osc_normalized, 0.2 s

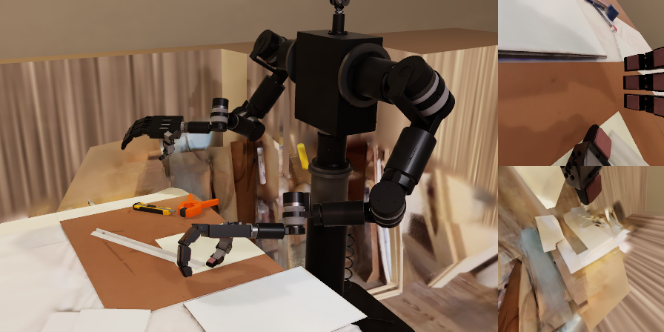R 616 -485 135, 75 15 -64, 16 -99 -5, 117, tips -38 84 166, 68 210 227, 64 238 202, 63 257 170. L 710 310 28, 49 -65 -58, -83 -55 -8, 76, tips -25 -97 158, -11 -174 183, -16 -199 160, -17 -215 129. Base. Camera 1207 1664 878, -41 -85 -34, -90 43 0

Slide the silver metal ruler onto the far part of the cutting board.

[0.000, 0.000, 0.000, 0.000, 0.000, 0.000, -1.00, 0.000, 0.000, 0.000, 0.000, 0.000, 0.000, 0.000, 0.000, 0.000, 0.000, 0.000, 0.000, 0.009, 0.000, -0.015, 0.000, 0.000, 0.000, -0.23, 0.000, 0.000, 0.000, 0.000, 0.000, 0.000, 0.000, 0.000, 0.000, 0.000, 0.000, 0.000, 0.000, 0.000, 0.000]
